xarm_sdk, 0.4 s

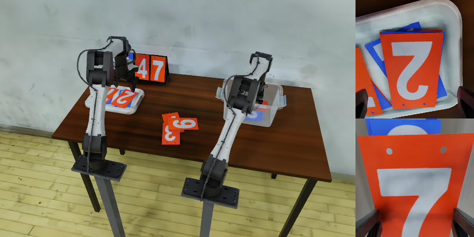R 488 -345 74, 5 -3 -100, 100 3 5, 73. L 443 293 81, -1 0 -100, -19 -98 0, 96. Camera -619 -273 943, 71 19 -68, 26 -97 0
right.set_servo_cartesian([488.4, -345.1, 73.9, 177.0, 2.0, 91.8])
right.set_gripper_position(632)
left.set_servo_cartesian([443.4, 292.8, 81.1, 179.7, 0.8, -10.9])
left.set_gripper_position(835)

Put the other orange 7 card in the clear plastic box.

right.set_servo_cartesian([481.6, -342.3, 36.2, 180.8, -0.2, 91.8])
right.set_gripper_position(607)
left.set_gripper_position(838)
